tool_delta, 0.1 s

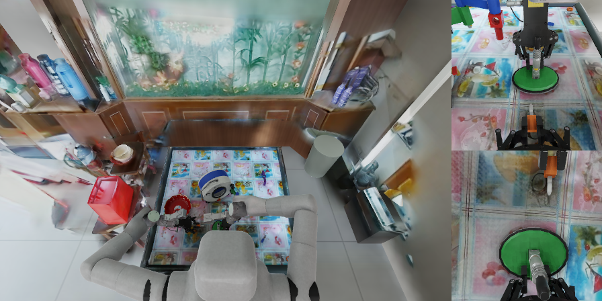R -7 1200 411, -31 95 -2, -9 -1 100, 23. L -155 1182 417, 87 50 5, 5 0 -100, 12. Camera 1237, 1 77 64, 100 -1 0

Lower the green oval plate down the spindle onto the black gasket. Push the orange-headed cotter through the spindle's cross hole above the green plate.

R493497500501517501500 L500500500500500500488
